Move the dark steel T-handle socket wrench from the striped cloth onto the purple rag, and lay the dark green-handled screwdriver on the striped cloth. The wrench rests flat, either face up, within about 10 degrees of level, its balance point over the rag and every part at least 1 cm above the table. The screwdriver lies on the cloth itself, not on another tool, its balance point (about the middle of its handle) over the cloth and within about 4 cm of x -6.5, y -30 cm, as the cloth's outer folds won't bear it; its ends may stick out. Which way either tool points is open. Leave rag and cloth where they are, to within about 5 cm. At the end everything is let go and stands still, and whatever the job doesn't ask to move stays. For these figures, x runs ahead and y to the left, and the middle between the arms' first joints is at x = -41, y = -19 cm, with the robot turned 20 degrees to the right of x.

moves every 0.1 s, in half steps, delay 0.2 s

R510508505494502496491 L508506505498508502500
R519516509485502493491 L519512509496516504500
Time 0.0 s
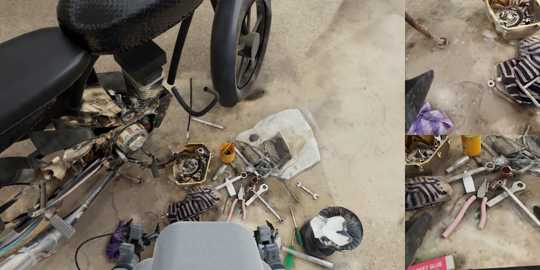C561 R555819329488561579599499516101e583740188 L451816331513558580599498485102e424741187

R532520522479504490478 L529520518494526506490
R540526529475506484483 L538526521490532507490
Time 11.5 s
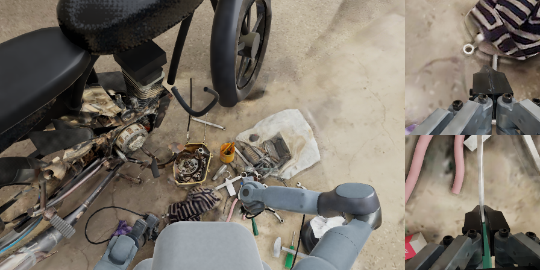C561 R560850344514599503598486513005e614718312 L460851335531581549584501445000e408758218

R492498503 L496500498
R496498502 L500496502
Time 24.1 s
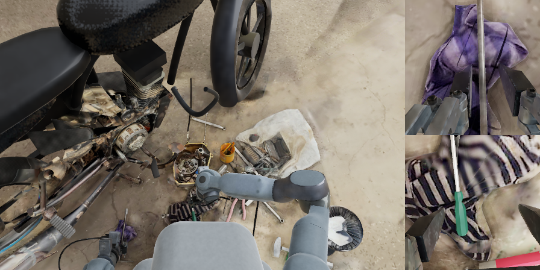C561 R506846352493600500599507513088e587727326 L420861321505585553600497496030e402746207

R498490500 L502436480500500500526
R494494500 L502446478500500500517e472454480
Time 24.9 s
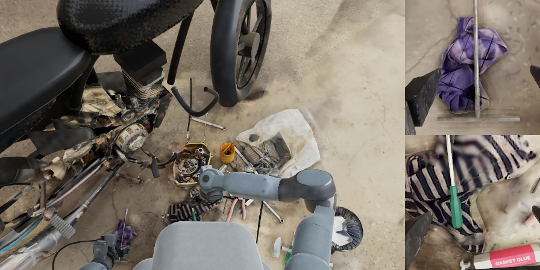C561 R507843351493600500599507514100e589725326 L421843315504585553600497496088e396733200

L501492488500500500513
L503492486498500500513
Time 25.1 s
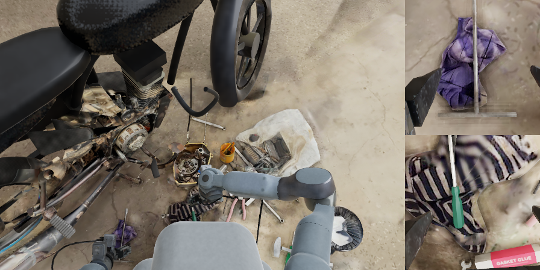C561 R507843351493600500599507514100e588725326 L421841314504584553600497496090e394731199

L501492488498500500510
L499490490
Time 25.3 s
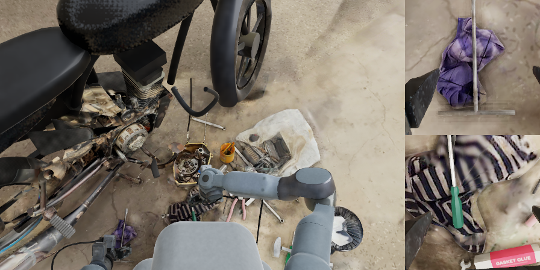C561 R507843351493600500599507514100e588724326 L421840313505585553600497496100e394729199

L499492490e480480506
L499496492e481484510
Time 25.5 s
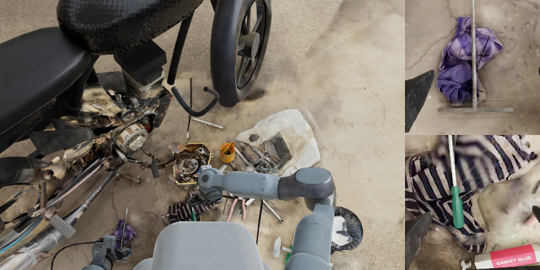C561 R507843351493600500599507514100e588724326 L421839312505585553600497496101e393728199

Re498490506 L500502494
Re498490504 L502504494
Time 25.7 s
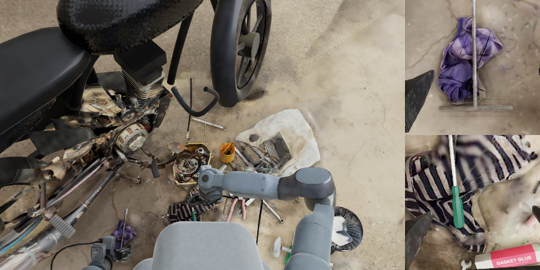C561 R507843351493600500599507514100e588724327 L421838312504584554600497496101e392727199

L500504494
L500504494
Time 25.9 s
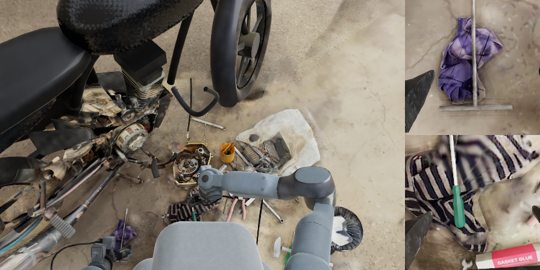C561 R507843351492600500599507514100e588724327 L421838312505584553600497496101e392726199

L500504496
L500504496
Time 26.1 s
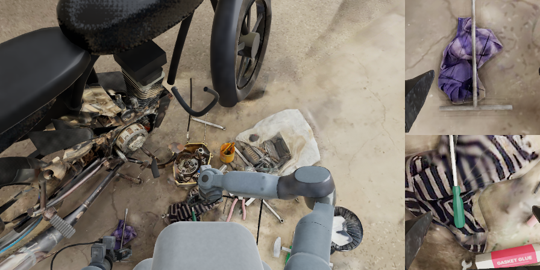C561 R507843351492600500599507514100e588723327 L421838312505585553600497496101e392726199

L500504496
L500504496
L500504496
L500504496
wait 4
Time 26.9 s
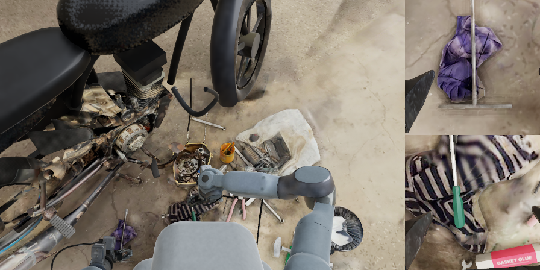C561 R507843351492600500599507514100e588723327 L421839312505585553600497496101e391726199

hold
hold
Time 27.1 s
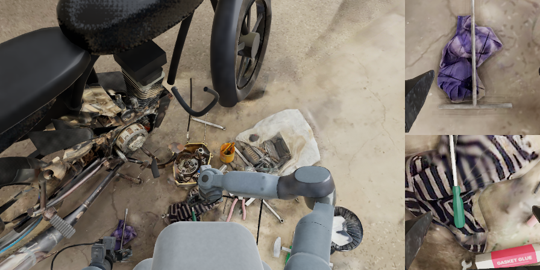C561 R507843351492600500599507514100e588723327 L421839311505585553600497496101e391726199

hold
hold
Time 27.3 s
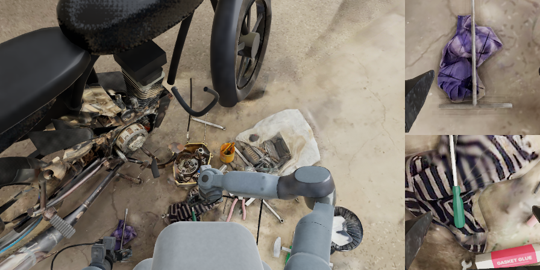C561 R507843351492600500599507514100e588723327 L421839311505585553600497496101e391726199

hold
hold
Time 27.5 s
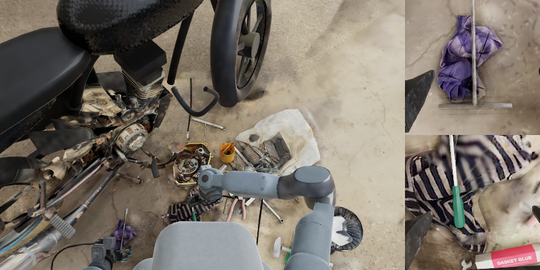C561 R507843351492600500599507514100e588723327 L421839311505585553600497496101e391726199

hold
hold
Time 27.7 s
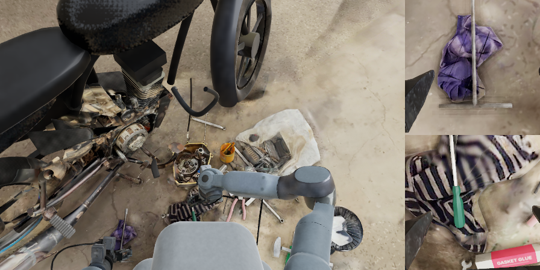C561 R507843351492600500599507514100e588723327 L421839311505585553600497496101e391726199

hold
hold
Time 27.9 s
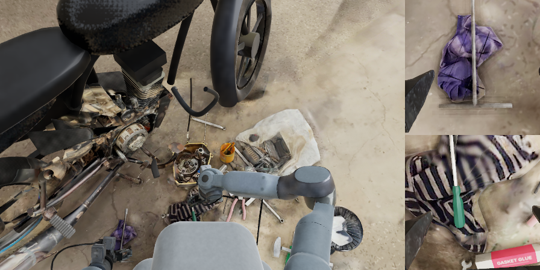C561 R507843351492600500599507514100e588723327 L421839311505585553600497496101e391726199

done
